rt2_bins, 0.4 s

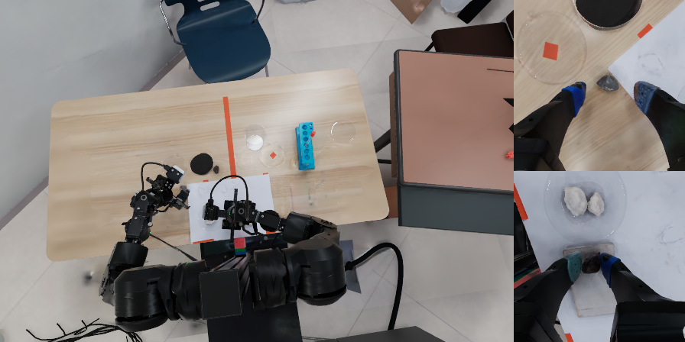R 160 33 29, 7 34 -94, 98 -21 0, 20. L 280 176 42, 35 -31 -88, -67 -74 0, 51. Camera 68 -54 1015, 23 -4 -97, -14 -99 0

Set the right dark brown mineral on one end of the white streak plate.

0 130 128 137 127 127 129 120 129 127 128 128 129 127 120
